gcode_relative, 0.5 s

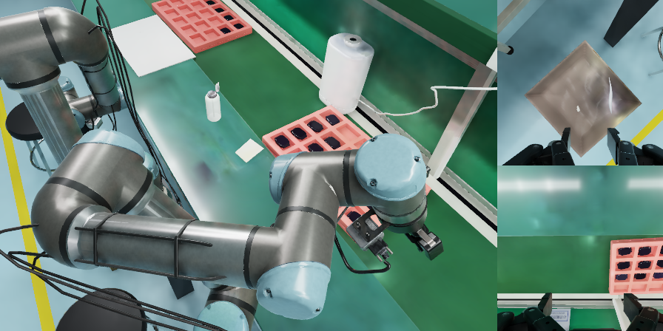R 370 -326 417, 48 -2 -88, 2 100 -2, 87. L -100 661 -41, 0 0 -100, -72 -70 0, 48. Camera -53 -460 1011, 32 54 -78, 86 -51 0

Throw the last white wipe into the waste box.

T1 G91 G1 X0.0 Y0.0 Z0.0 A0.0 B0.0 C0.0 S87.1
T2 G91 G1 X0.7 Y0.1 Z65.8 A0.0 B0.0 C0.0 S87.6
